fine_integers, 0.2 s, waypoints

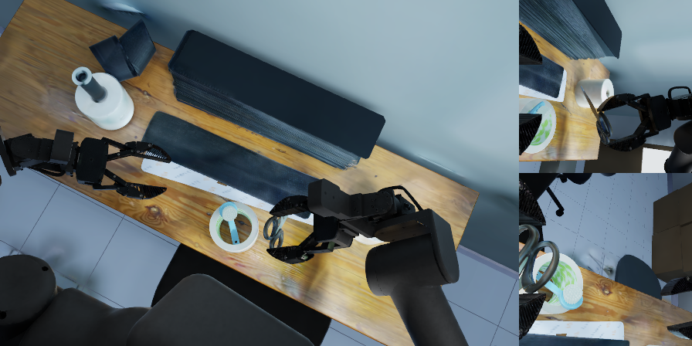R 234 10 198, -42 65 -64, 91 36 -23, 69. L 238 250 217, 32 -89 -34, -94 -34 0, 50. Camera 161 6 1133, 17 9 -98, 44 -90 0
23414,1004,19763,-13887,-18201,-3640,6889,23780,24991,21704,17473,-12346,12313,5000

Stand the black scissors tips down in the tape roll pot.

21128,3129,21426,-13852,-16351,-3982,2854,23753,24970,21661,17478,-12352,12316,5002
